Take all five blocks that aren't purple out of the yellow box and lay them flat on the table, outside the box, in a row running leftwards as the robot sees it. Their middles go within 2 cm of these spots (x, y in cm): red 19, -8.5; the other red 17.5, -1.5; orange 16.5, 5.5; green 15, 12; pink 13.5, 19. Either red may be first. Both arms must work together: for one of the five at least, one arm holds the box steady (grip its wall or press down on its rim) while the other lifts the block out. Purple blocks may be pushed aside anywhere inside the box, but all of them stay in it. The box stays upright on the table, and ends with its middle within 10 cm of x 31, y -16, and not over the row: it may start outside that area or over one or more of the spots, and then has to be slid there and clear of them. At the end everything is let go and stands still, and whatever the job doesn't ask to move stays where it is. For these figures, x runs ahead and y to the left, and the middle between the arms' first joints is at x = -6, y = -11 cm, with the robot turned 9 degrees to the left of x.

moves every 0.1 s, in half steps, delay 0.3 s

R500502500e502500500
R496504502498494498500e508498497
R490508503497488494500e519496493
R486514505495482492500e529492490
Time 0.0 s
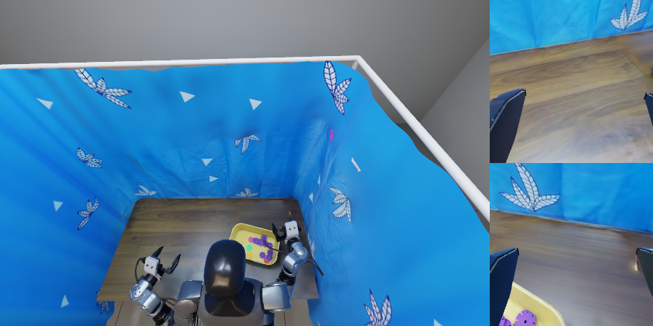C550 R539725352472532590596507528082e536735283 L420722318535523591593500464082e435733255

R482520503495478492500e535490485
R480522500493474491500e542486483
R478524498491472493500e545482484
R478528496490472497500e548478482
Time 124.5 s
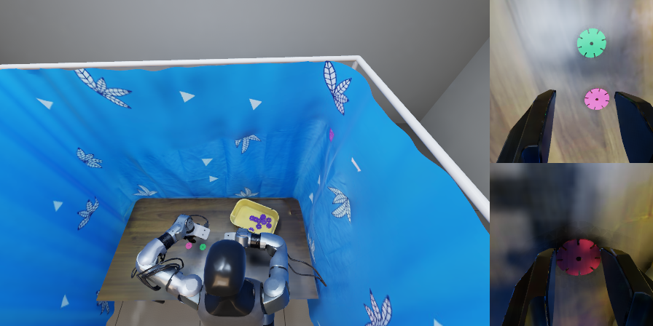C550 R493764337496600509512491599030e528706319 L438745338511599497473500404040e413687300

R500502494
R500502494
R499502492
R499502492
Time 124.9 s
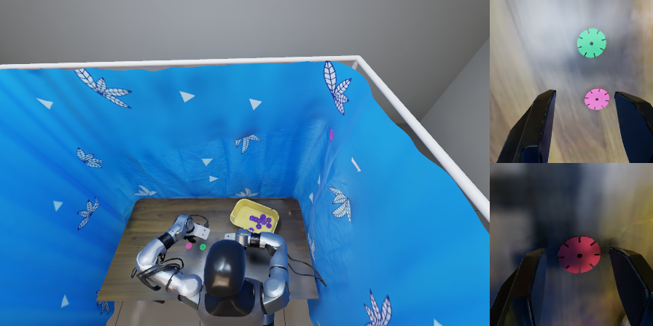C550 R493765337496600509511492599043e528706319 L438745338511599497473500404040e413687300

R511472489494500505500
R523444490493500509500
R535426487491498513500
R538424481491496517500
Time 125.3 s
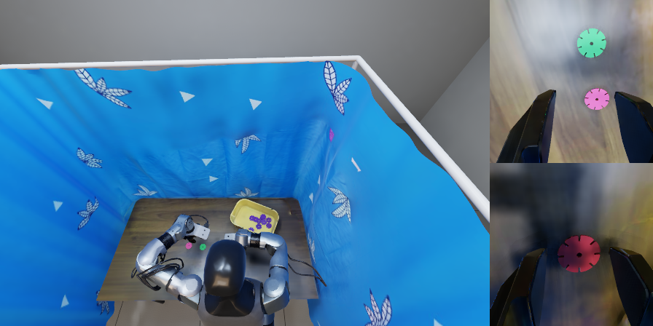C550 R494765337496600508511492599043e529705319 L438745338511599497473500404040e413687300

R540430481491496517500
R532436481492494519500
R519458486495494514500e544452482
R509478489495494510500e527464486
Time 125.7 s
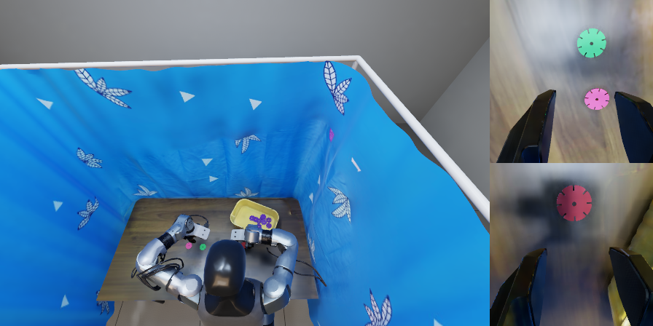C550 R502753336490599505514497599043e539697318 L438745338511599497473500404040e413687300

R505492488496496506500
R509498491496498504500
R506498495
hold
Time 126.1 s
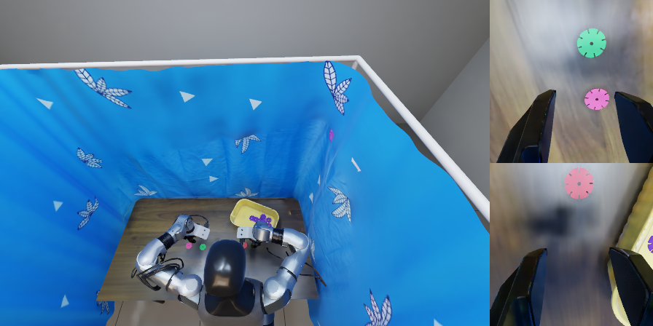C550 R506746334483598502512500599043e548690315 L438745338511599497473500404040e413687300

hold
hold
hold
hold
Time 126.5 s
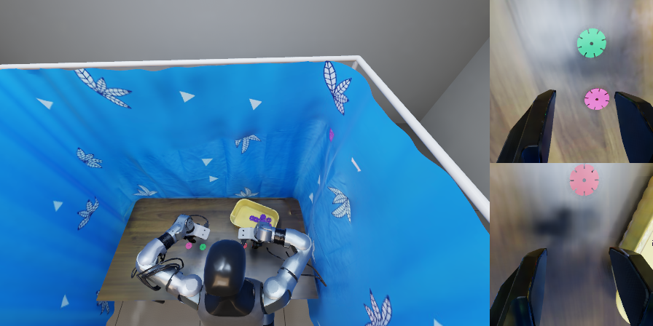C550 R507746333482598501511501599043e549689314 L438745338511599497473500404040e413687300

hold
hold
hold
hold
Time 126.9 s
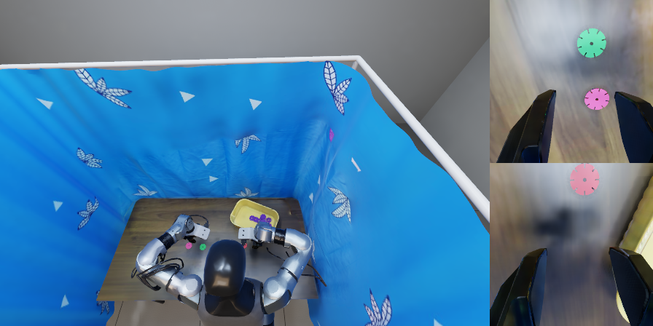C550 R507746333481598501511501599043e549689314 L438745338511599497473500404040e413687300

hold
hold
hold
hold
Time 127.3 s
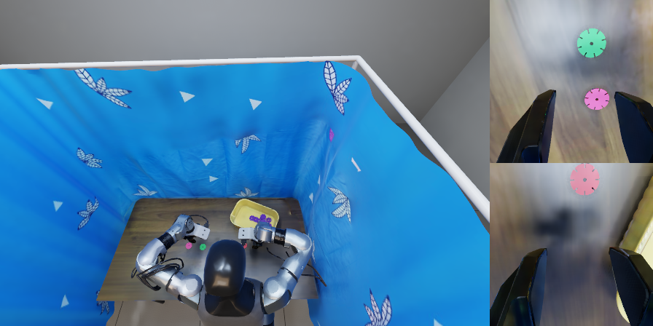C550 R507746333481598501511502599043e549689314 L438745338511599497473500404040e413687300

hold
hold
hold
hold
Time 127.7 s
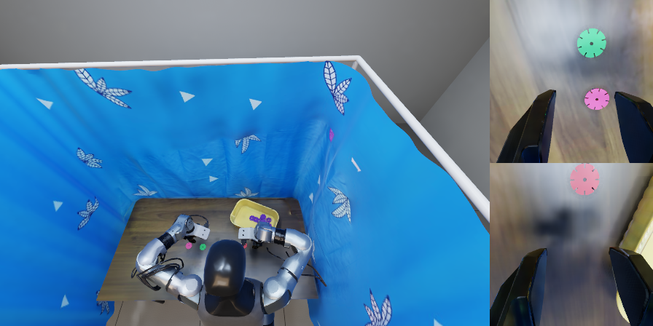C550 R507746333481598501511502599043e549689314 L438745338511599497473500404040e413687300

done
